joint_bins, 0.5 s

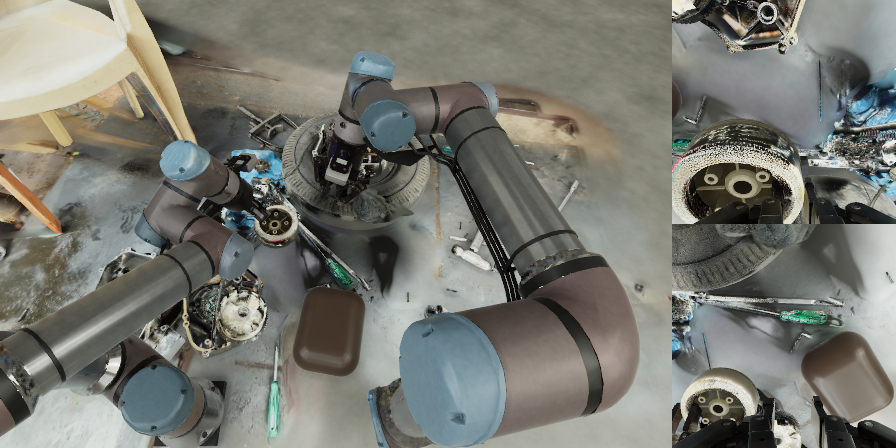R joints 101 -91 92 -80 -74 -125, 389 -19 328, -24 24 -94, -71 -71 0, 32. L joints 57 -105 130 -139 -96 14, 432 149 230, 29 -32 -90, 74 67 0, 19. Camera -112 -13 980, 56 -2 -83, -1 -100 2

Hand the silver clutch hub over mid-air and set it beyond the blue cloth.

128 128 128 128 128 128 94 128 128 128 128 128 128 1
